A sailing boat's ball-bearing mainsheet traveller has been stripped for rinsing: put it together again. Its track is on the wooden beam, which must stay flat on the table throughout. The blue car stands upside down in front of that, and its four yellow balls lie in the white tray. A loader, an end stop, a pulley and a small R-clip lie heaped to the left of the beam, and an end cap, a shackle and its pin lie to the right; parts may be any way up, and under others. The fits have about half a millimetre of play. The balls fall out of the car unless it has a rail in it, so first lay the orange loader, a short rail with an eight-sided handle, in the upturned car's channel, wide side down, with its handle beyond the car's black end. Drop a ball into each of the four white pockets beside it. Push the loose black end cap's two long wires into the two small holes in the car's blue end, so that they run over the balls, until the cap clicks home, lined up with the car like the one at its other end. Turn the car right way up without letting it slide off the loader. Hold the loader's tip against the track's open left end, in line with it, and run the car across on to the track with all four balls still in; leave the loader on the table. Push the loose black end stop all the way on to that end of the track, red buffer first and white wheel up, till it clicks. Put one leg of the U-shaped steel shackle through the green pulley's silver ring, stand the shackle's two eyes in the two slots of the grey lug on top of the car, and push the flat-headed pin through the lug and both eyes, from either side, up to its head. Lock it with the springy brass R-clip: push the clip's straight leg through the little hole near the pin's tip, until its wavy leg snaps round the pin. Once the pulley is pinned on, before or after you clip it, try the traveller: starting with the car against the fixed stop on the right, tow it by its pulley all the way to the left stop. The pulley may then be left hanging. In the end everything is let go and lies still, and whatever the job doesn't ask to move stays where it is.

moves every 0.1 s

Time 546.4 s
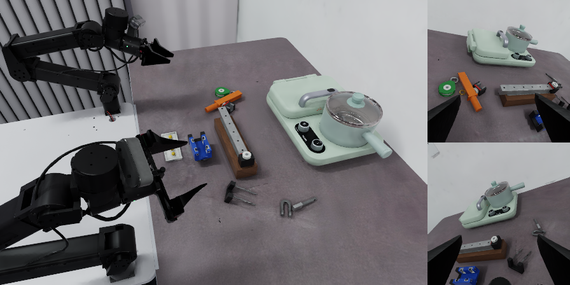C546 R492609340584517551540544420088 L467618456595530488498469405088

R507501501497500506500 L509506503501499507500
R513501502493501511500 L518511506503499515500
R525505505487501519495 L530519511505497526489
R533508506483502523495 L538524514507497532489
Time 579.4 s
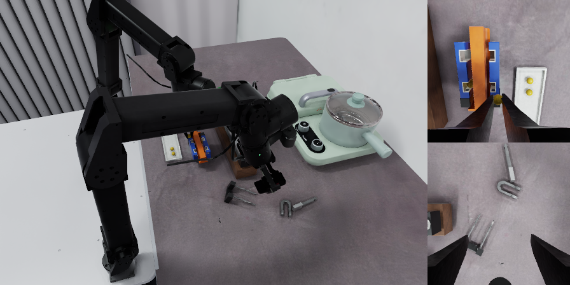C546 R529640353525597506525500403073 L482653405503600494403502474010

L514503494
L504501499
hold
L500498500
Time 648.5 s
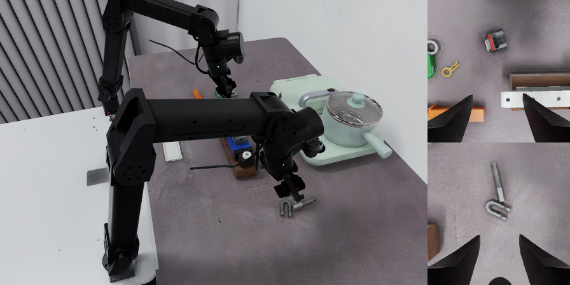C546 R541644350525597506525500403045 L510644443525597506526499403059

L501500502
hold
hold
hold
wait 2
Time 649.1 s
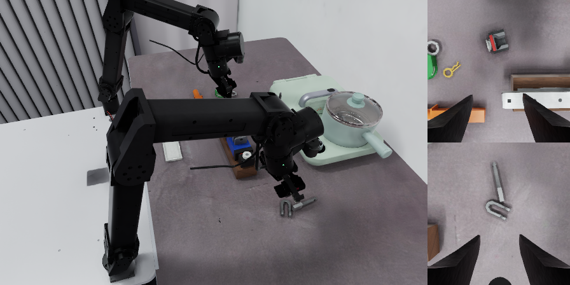C546 R541644350525597506525500403045 L510644444525597506526500404059

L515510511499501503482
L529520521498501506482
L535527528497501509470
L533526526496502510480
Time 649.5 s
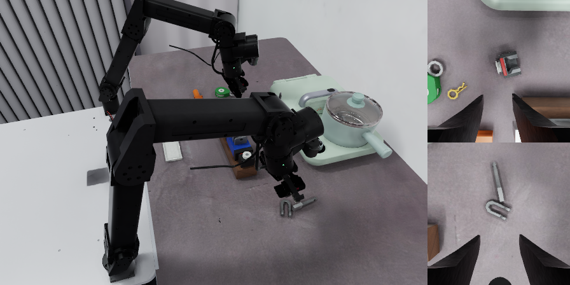C546 R541644350525597506525500403045 L522651452518598505528500404029

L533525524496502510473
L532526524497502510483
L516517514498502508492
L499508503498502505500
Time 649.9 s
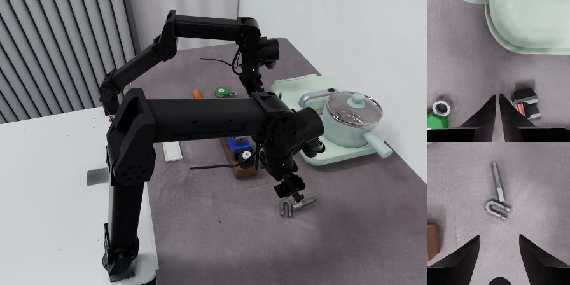C546 R541644350525597506525500403045 L533659461509600503528501404005

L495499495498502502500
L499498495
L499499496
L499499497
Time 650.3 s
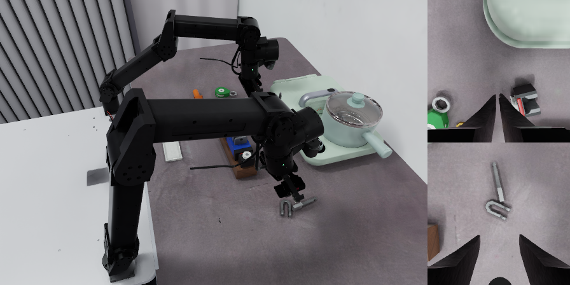C546 R541644350525597506525500403045 L532659461509600502527500404005

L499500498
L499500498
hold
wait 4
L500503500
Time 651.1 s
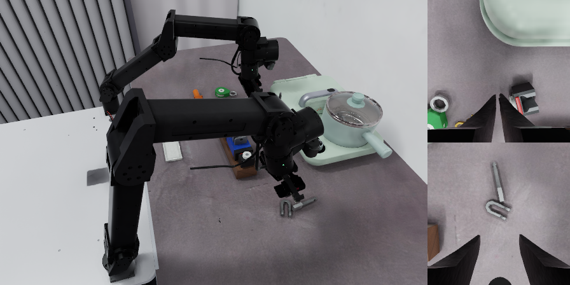C546 R541644350525597506525500403045 L532659460508600501526499404005

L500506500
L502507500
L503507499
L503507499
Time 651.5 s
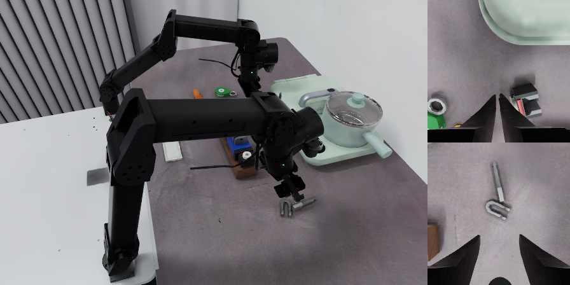C546 R541644350525597506525500403045 L531661460507600501526499404005

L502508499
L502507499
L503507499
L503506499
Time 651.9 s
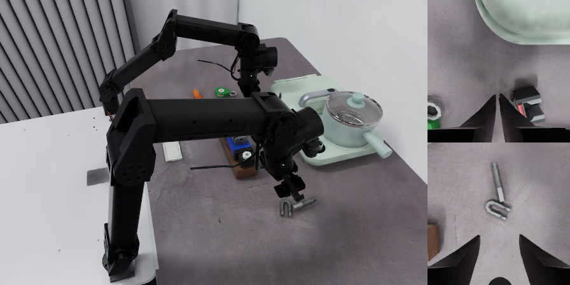C546 R541644350525597506525500403045 L531664460507600501526499403005

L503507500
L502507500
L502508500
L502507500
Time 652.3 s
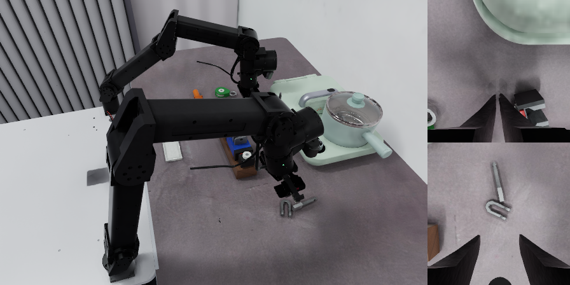C546 R541644350525597506525500403045 L531667459507600501526499403005

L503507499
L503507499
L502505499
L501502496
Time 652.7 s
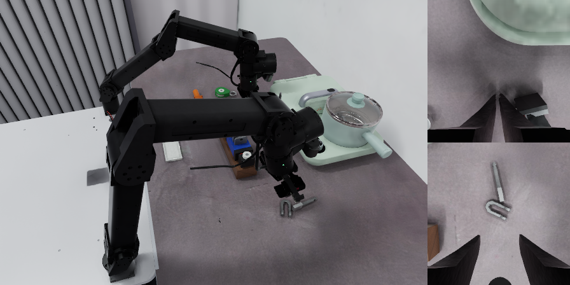C546 R541644350525597506525500403045 L531670459507600501526499403005

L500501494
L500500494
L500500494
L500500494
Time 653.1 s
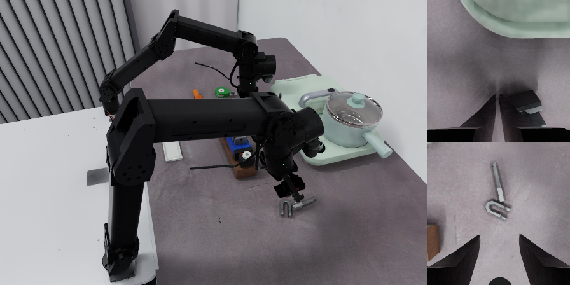C546 R541644350525597506525500403045 L531670457508600501525499403005

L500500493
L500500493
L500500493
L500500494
